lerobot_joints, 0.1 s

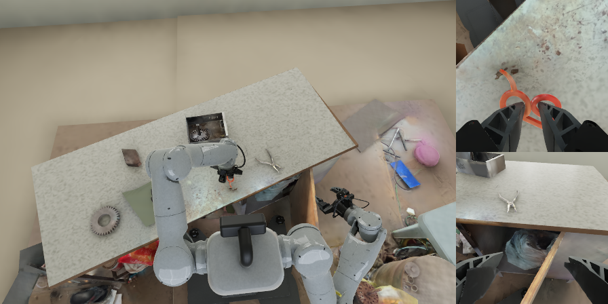R joints -132 -75 151 -123 10 28 71, 255 -407 117, 75 30 -59, 39 -92 3, 79. L joints 150 87 -124 -92 4 -35 -29, 397 24 64, 0 0 -100, 34 94 0, 15. Camera -97 45 1282, 46 -3 -89, -8 -100 -1
{"right_j1.pos": -131.5, "right_j2.pos": -75.1, "right_j3.pos": 150.7, "right_j4.pos": -123.2, "right_j5.pos": 9.8, "right_j6.pos": 27.7, "right_j7.pos": 70.6, "right_grip.pos": 100, "left_j1.pos": 150.0, "left_j2.pos": 87.5, "left_j3.pos": -124.0, "left_j4.pos": -91.5, "left_j5.pos": 4.0, "left_j6.pos": -35.1, "left_j7.pos": -29.1, "left_grip.pos": 20}

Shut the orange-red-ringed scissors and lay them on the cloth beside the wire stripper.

{"right_j1.pos": -131.5, "right_j2.pos": -75.1, "right_j3.pos": 150.7, "right_j4.pos": -123.2, "right_j5.pos": 9.8, "right_j6.pos": 27.7, "right_j7.pos": 70.6, "right_grip.pos": 100, "left_j1.pos": 149.5, "left_j2.pos": 86.8, "left_j3.pos": -123.7, "left_j4.pos": -92.0, "left_j5.pos": 4.8, "left_j6.pos": -35.0, "left_j7.pos": -28.7, "left_grip.pos": 0}
